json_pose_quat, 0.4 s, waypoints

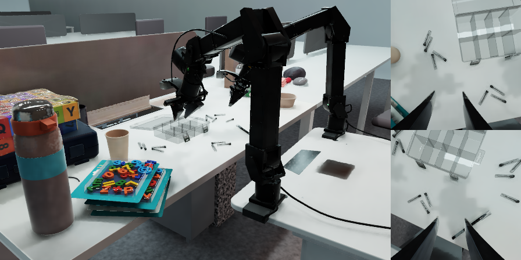R 314 -56 126, 35 26 -90, 35 -93 -13, 39. L 363 184 126, 42 -9 -90, -20 -98 1, 40. Camera -282 964 465, 56 -75 -36, -80 -60 0
{"right": {"position": [0.314, -0.056, 0.126], "rotation": [0.100, -0.961, -0.163, -0.199], "gripper": 0.039}, "left": {"position": [0.363, 0.184, 0.126], "rotation": [0.027, 0.971, -0.095, 0.218], "gripper": 0.040}}

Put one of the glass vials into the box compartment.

{"right": {"position": [0.306, 0.037, 0.055], "rotation": [0.054, -0.916, -0.378, -0.121], "gripper": 0.022}, "left": {"position": [0.422, 0.219, 0.056], "rotation": [0.001, 0.990, 0.016, 0.140], "gripper": 0.022}}
